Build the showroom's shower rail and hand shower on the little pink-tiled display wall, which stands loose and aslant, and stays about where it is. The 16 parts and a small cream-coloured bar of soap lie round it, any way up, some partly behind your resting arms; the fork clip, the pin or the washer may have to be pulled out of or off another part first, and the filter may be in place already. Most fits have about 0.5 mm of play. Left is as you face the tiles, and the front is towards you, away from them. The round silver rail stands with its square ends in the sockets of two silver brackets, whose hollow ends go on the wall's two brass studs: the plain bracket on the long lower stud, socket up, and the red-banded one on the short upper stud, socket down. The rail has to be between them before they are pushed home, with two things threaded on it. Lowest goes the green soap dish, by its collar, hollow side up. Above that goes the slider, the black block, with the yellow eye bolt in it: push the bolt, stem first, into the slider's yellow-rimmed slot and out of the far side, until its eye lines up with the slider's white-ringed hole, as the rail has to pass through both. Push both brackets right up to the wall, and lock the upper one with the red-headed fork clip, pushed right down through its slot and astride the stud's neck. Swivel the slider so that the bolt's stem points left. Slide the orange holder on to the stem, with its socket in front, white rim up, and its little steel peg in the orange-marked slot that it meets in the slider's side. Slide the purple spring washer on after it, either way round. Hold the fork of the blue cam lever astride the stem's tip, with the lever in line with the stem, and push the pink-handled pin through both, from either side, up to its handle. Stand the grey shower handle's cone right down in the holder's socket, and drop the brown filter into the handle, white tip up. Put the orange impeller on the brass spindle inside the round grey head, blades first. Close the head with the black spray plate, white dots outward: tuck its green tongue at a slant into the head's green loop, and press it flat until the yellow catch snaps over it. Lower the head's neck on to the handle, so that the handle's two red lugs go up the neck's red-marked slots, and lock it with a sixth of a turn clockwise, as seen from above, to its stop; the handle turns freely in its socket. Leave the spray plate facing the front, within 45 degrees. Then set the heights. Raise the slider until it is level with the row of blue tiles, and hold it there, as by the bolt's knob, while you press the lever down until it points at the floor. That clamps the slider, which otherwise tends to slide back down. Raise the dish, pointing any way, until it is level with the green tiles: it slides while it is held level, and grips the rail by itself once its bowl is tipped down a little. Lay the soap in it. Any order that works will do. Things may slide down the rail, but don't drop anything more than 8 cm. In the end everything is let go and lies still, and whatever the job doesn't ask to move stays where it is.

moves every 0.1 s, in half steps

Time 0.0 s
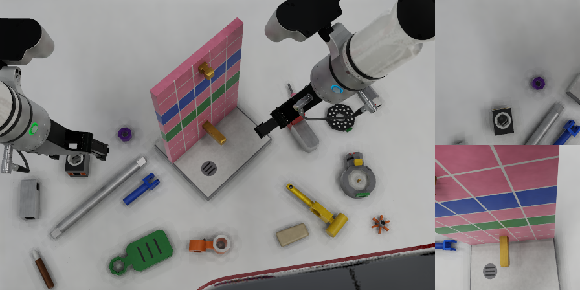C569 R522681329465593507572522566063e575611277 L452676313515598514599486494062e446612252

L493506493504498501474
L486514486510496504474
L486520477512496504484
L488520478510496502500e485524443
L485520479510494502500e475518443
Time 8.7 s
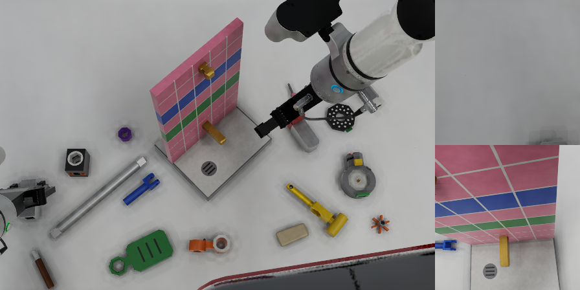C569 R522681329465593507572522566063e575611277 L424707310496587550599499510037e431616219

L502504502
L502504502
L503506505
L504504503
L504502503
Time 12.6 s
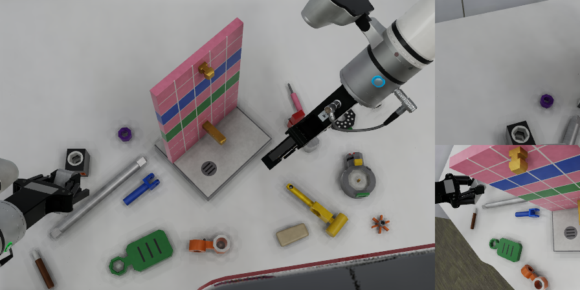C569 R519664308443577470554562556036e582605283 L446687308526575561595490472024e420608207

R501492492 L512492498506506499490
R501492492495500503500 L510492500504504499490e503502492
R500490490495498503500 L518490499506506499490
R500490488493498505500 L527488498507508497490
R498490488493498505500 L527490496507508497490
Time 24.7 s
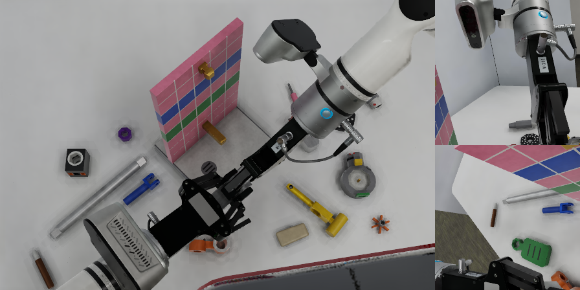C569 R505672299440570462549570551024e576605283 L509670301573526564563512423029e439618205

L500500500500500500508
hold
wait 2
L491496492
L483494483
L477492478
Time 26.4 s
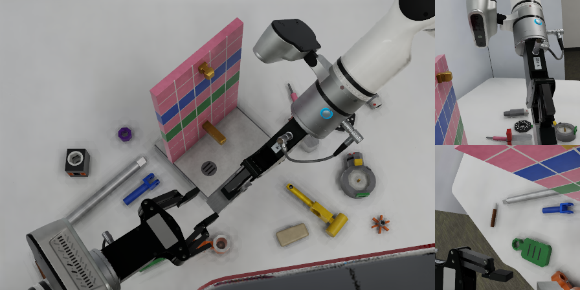C569 R505672299440570461549570551024e576605283 L496666292574532559559509420033e427610199

Re509494506 L472494487493506505500
L478494488495504505500
R501502496499502496490 L477494490493504505500
R502506490497506493490 L475498492491506507500
R502506488497506491490 L468498495490506509500
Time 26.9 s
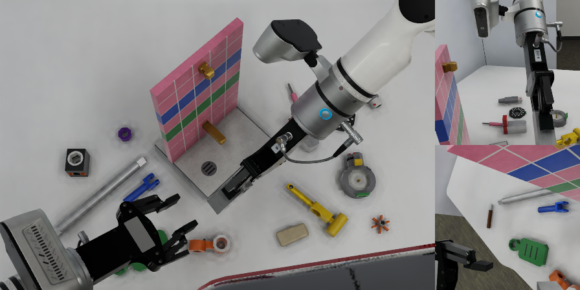C569 R506673299441572463554569549024e578605283 L489665290575539553556505417033e418604201

R502508486497506491490 L470496495490506509500
R500506488497506491490 L470498495492506509500
R500506486495506491490 L472498495493506507500e476478512
R500506486497506491490 L472498495491504507500
R501506484498508489490 L472498497490504509500
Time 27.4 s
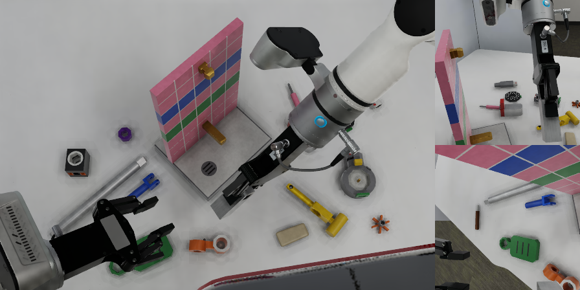C569 R507674297445576466564565542024e579607281 L482664289574548546553501415033e411598205

R501506484498508489490e519502497 L470500499490504511500
R501506484497506491490e518498499 L468500499490504511500
R504506488497508491490 L468500499490506511500
R504506490497506493490 L480500499495504507500
R500504486497506493490 L480502501494502509500
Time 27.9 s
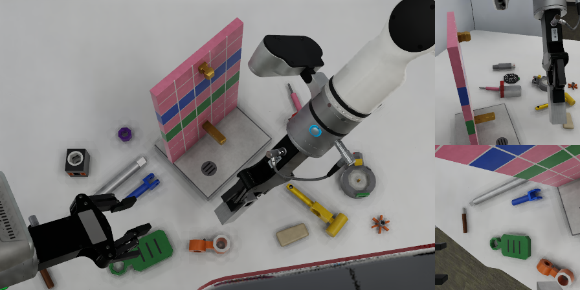C569 R507675295449580468572560536024e581608280 L475665288571558540551497414033e404590211

R501504482497508491490 L476504498490502511500
R499506480497508491490 L469502503492502513500
R501508480496508489490 L469502503490502512500
R502506478495506491490e510496504 L471502501490502512500
R500506478497506491490e514496502 L471502503492502513500
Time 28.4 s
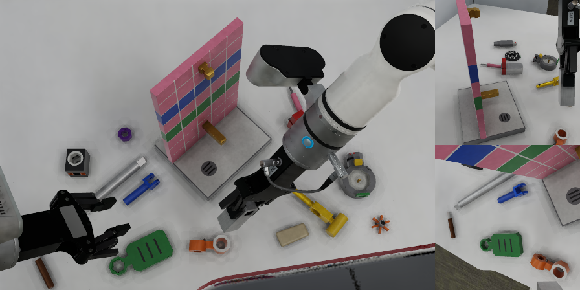C569 R508677293454584471580553527024e582609278 L468666288565568534551494414033e400582217

R503506484498510489490 L471504501494500513500e491478517
R503506482498510489490 L471504503494500513500e493478515
R504506478497508491490 L471504503494500513500
R502506476497506491490 L471504503492500513500
R502506476495508491490 L471504503494498513500
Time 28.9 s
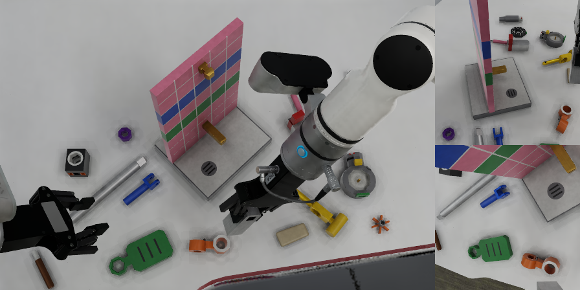C569 R509678291459588475587546517024e583610277 L461667289557577529553494415033e398576222

R500506476495508491490 L471504503496498513500
R502508476497508491490e510496504 L471506501496496513500
R500506474497508491490e509494506 L471506503496496513500
R503506480497508491490 L471506503497498516500
R503506480497508491490 L471506505500496514500
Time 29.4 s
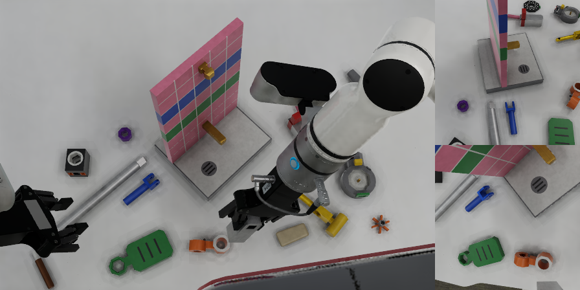C569 R510679289464591479592538507024e583610277 L453669290546584528557497418033e397570226

R502508476497508491490 L471506505500494514500
R500508474497508491490 L471508503500494514500
R502508474498508489490e503494507 L473506504502496514500e499488504
R503506472497508491490e503492509 L471506503502494512500e500492500
R501504482 L484504499501498508500
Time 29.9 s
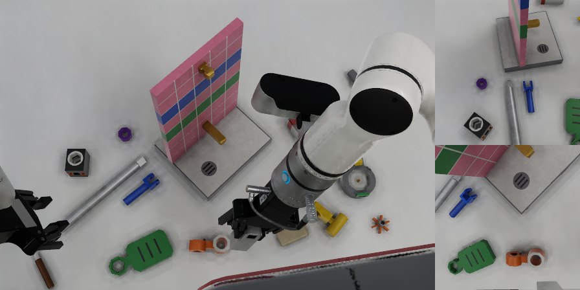C569 R511680286469593482595531497024e583610277 L446671290534589530562503422033e397566227

R503506482499504496490 L482506499503496509500
R506510479497508491490 L478508500505494509500
R505510472498508489490 L472510497506494511500
R502510474497508491490e497494508 L472512497504492511500
R500508474497506493490e500490512 L476512496504494511500
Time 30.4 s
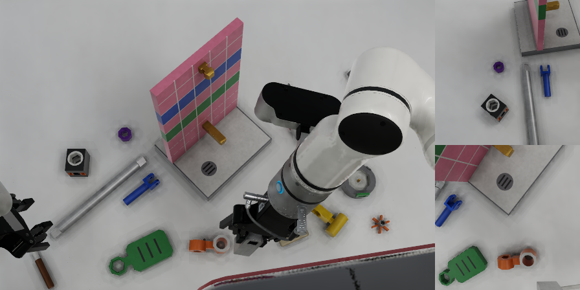C569 R512682284474595485596524487024e581610277 L440674291524590536567512427033e397566225

R504508478499508492490 L478512496507492509500
R506510479500510490490 L479514492509492510500
R504510474498508489490 L475516490509490510500
R503510472497508491490 L477516490509490508500
R502510474499506494490 L481514491507492505500
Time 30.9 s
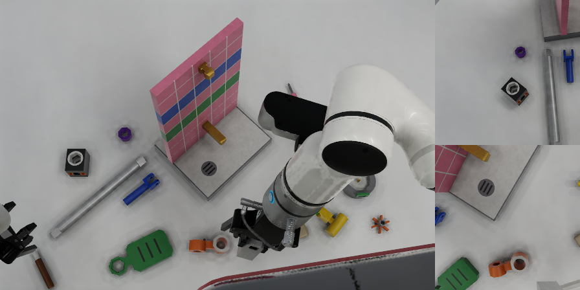C569 R512684283480597489596517476024e579610277 L433676290513589545571523434033e397573216

R505518470500514488490e488494508 L493508493
R508524467501526482490e478494509
R504516476500512490490
R504516476500510490490
R508524475502520486490
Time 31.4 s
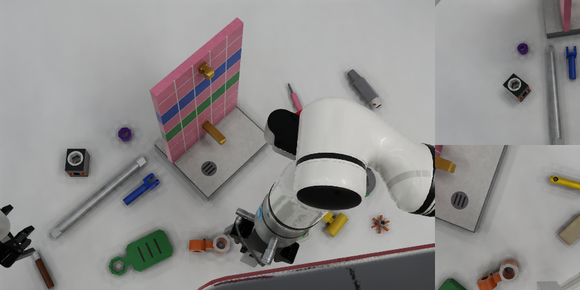C569 R514688281489599495590508457024e575610278 L433677289512588545572524435033e398575214

R505522470502514488490e479494507
R506520475500512490490e482488513
R507520483502512490490
R509522481502512488490
R506520477502510490490
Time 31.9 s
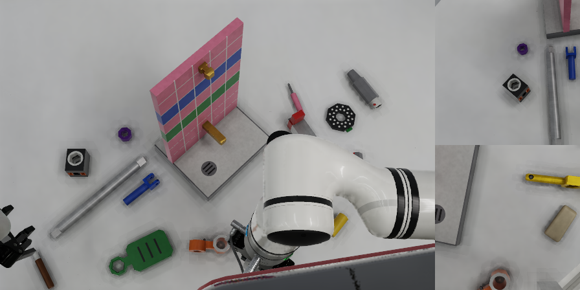C569 R514692278497600500583502444024e569610277 L433677289512588545572524435033e398575214

R505520481499506494490e487486514
R505520483e494480521
R509516493498498498490
R512516492
R510516488499500496490
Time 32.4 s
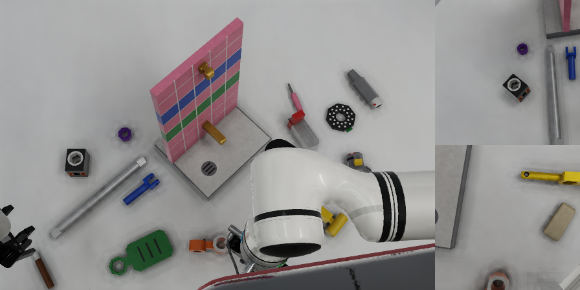C569 R514695278499600501581502442024e567608279 L433677289512588545572524435033e398575214

R508516487e493486515
R507512485e495480519
R510510491
R513512492
R512514490
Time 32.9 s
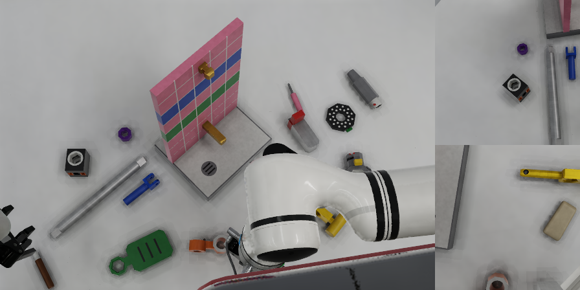C569 R514696277499600501581501441024e566606281 L433677289512588545572524435033e398575214

R510512489e498486514
R510512488e497482518
R509510493
R513512494
R512512490
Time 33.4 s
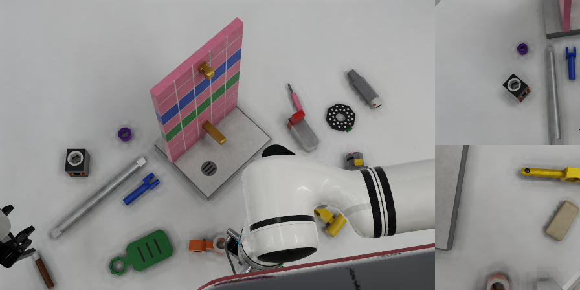C569 R513698277499600501581502441024e565604283 L433677289512588545572524435033e398575214

R512512488
R512512488e496486512
R510512488e495482515
R511510494
R513510494
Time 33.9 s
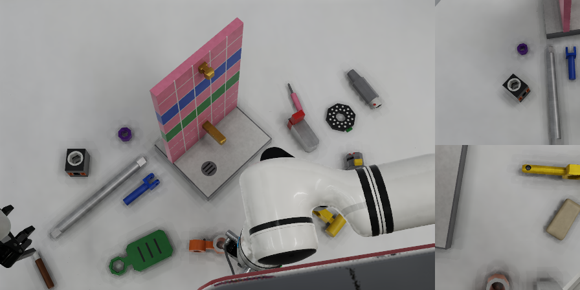C569 R513699277499600501581502442024e564603284 L433677289512588545572524435033e398575214

R514510490
R514508490
R514506490e499492508
R512506490e499492508
R513506492
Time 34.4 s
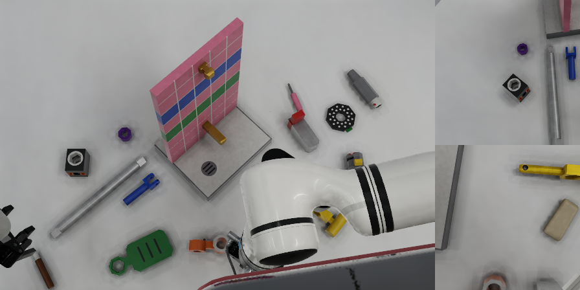C569 R514700277500600501581501442024e564602285 L433677289512588545572524435033e398575214

R509504493
R507502495
R503502496
hold
hold
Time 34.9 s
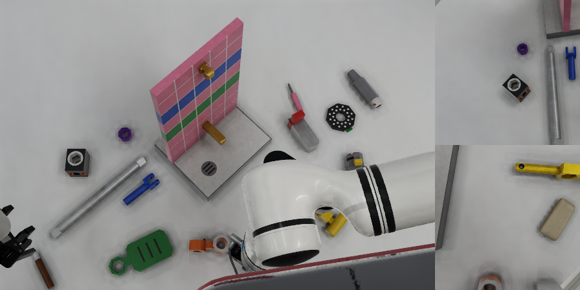C569 R515700276500600500582500442024e564602285 L433677289512588545572524435033e398575214

hold
hold
R500500500500502500514
R500500500500502500512
R500500500500500500510
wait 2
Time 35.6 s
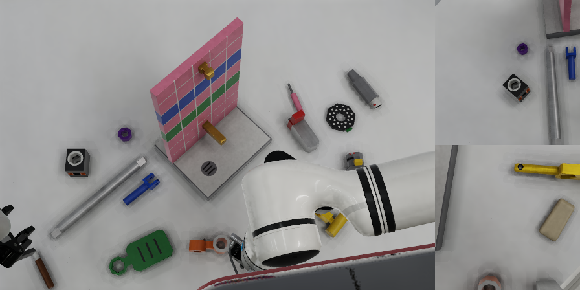C569 R515700276500600500581500442035e565601285 L433677289512588545572524435033e398575214

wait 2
R500482500
R500464500
R500456502498500502500
R500458502495500503500
R500468500486500512500
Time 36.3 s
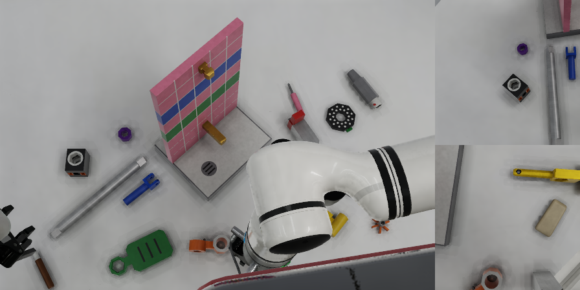C569 R514692275497600496581500442035e567599288 L433677289512588545572524435033e398575214

R500476498477498518500
R506484503473502518500e563488513
R502486502473504518500e556492507
R502486502472504520500
R502488500470504519500
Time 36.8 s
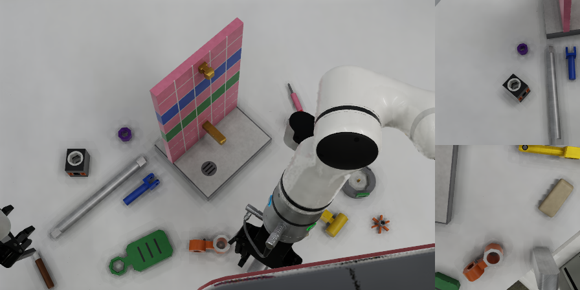C569 R514687275481594472583501444035e580597290 L433677289512588545572524435033e398575214

R502488500471506517500
R500486500473504518500
R502492498482504509500
R502500498494504501500
hold
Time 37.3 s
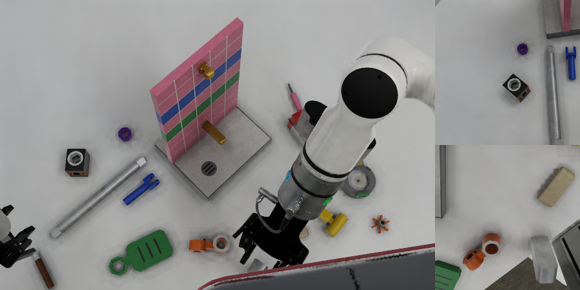C569 R514685275471587459581500442035e584598288 L433677289512588545572524435033e398575214

hold
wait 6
R503510505
R507522507
R509528510
R507528509
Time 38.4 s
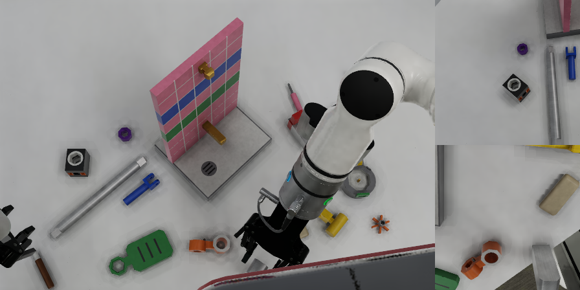C569 R515689276471587460582500442035e584600287 L433677289512588545572524435033e398575214

R505526509500500500500
R504516503
R500516500
R500520500
R500520500
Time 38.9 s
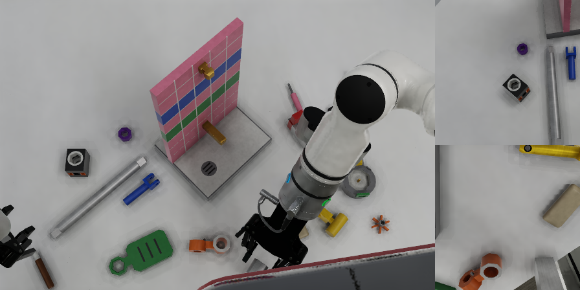C569 R516694277471587460582500443035e582602286 L433677289512588545572524435033e398575214

R502518500
R502518500500498500500
R500514500
R498510498
R496508497
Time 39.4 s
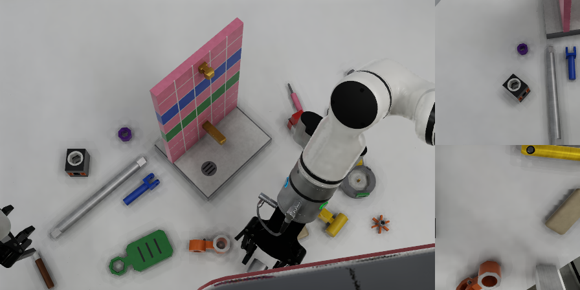C569 R515698277472587459582500443035e580603285 L433677289512588545572524435033e398575214

R496510497
R498510498
R498510498
R498510498
R498508498
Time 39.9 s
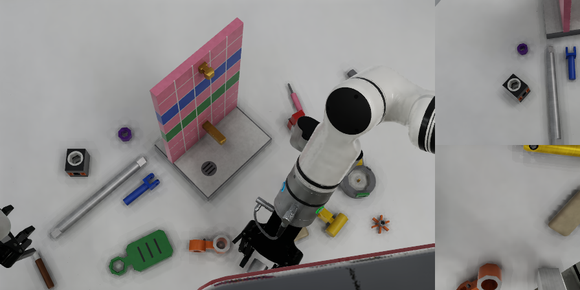C569 R515700276472587459582500443035e578604284 L433677289512588545572524435033e398575214

R500506498
R500506498
R500506498
R498506498
R498506498
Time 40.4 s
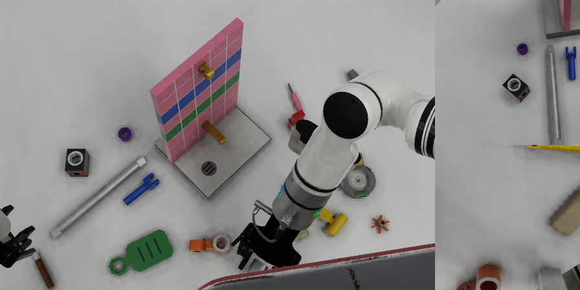C569 R514701275472587459582500443035e577605284 L433677289512588545572524435033e398575214

R500506498
R500506498
R500508498
R498508498
R500506498
